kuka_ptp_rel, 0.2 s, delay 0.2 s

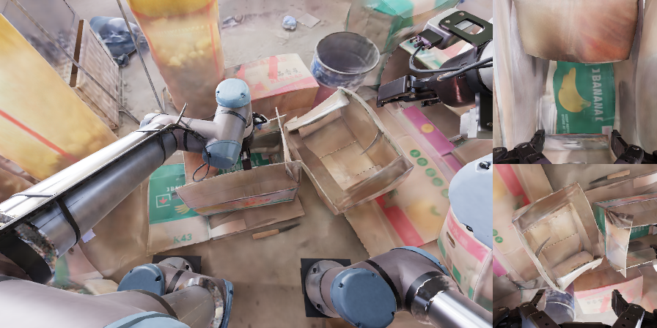R joints -72 -54 -111 -78 83 18, 374 -305 616, 48 2 -88, 0 100 2, 88. L joints -101 -92 -123 -54 86 70, 408 20 301, 1 -8 -100, 99 17 -1, 88. Camera 75 0 941, 43 2 -90, 2 -100 -2

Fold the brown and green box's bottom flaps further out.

L: PTP_REL {A1 -2.08, A2 -4.75, A3 0.54, A4 -0.58, A5 6.80, A6 -3.83}
